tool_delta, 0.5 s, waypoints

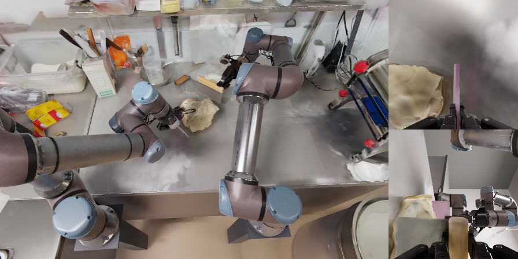R 123 781 730, -64 3 -77, -2 -100 -2, 28. L -84 814 532, 25 94 22, -72 33 -61, 6. Camera 923, 0 85 53, 100 0 0

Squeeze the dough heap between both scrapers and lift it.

R498498502499500500472 L500501501500500500494
